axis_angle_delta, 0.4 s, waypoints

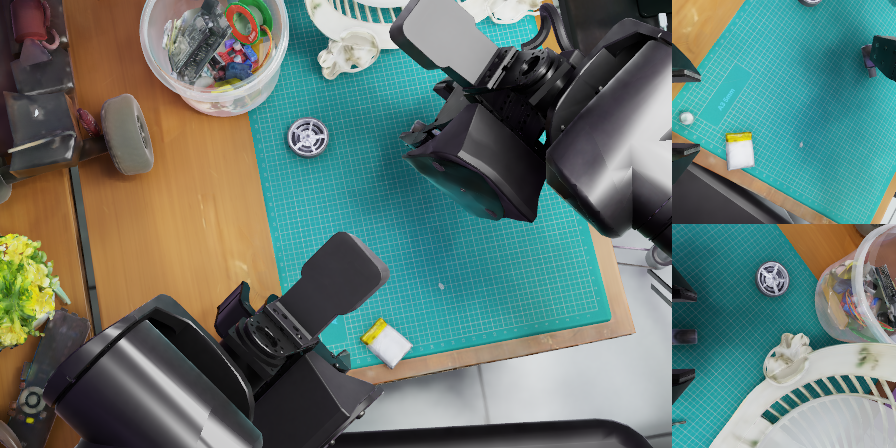R 464 -103 59, 34 34 -88, 72 -70 0, 49. L 283 43 66, 21 -33 -92, -85 -53 -1, 47. Camera 167 45 1010, 22 -4 -97, -19 -98 0

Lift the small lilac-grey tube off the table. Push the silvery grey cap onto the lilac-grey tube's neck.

right position: 0.0 0.2 -0.9; rotation: -0.31 0.43 0.85 1.8; gripper: 4.8
left position: -0.5 -0.3 -1.3; rotation: 0.35 0.40 -0.85 2.1; gripper: 4.7
